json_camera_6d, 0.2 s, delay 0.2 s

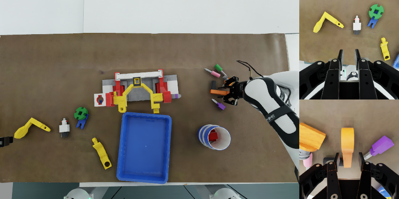R 367 -34 840, -41 7 91, -13 98 -14, 44. L -481 138 539, 1 12 99, 100 -9 1, 25. Camera 858, 0 -12 -99
{"right": {"position": [0.367, -0.034, 0.840], "rotation": [0.902, 0.171, 0.396, -0.126, 0.982, -0.137], "gripper": 0.044}, "left": {"position": [-0.481, 0.138, 0.539], "rotation": [-0.092, -0.989, 0.117, 0.996, -0.092, 0.005], "gripper": 0.025}}

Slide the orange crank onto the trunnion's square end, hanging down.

{"right": {"position": [0.366, -0.037, 0.847], "rotation": [0.905, 0.166, 0.392, -0.123, 0.984, -0.133], "gripper": 0.044}, "left": {"position": [-0.481, 0.137, 0.538], "rotation": [-0.091, -0.989, 0.116, 0.996, -0.091, 0.005], "gripper": 0.026}}
